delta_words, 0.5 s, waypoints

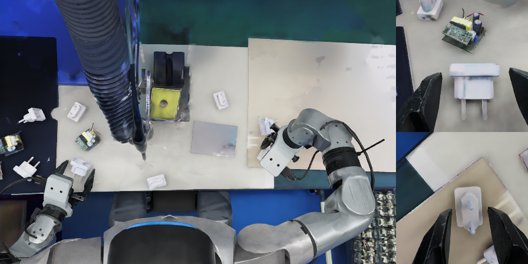R 238 827 38, -21 94 -27, -77 0 64, 33. L -216 839 -1, 29 51 81, 94 0 -34, 59. Camera 857, 8 99 10, 100 -8 0

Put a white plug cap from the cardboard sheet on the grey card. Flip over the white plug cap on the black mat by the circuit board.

R left 1 down 4 near 3 tipnear 1 close 1 L down 1 away 4 tipaway 0 open 1
